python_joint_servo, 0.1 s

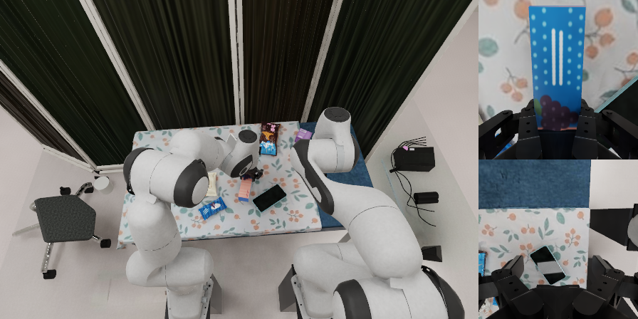R joints 0 -40 1 -155 1 113 44, 328 -242 293, -1 -1 -100, -100 -3 1, 85. L joints -1 15 -28 -138 15 151 -74, 430 0 71, 1 0 -100, -22 -98 0, 38. Camera -175 24 1226, 52 1 -85, -2 -100 -2
right.servo_j([0.005, -0.703, 0.019, -2.697, 0.010, 1.980, 0.772])
right.gripper.move(0.085)
left.servo_j([-0.009, 0.264, -0.490, -2.411, 0.270, 2.635, -1.288])
left.gripper.move(0.038)

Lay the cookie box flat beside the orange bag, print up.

left.servo_j([0.015, 0.220, -0.516, -2.441, 0.220, 2.621, -1.241])
left.gripper.move(0.000)
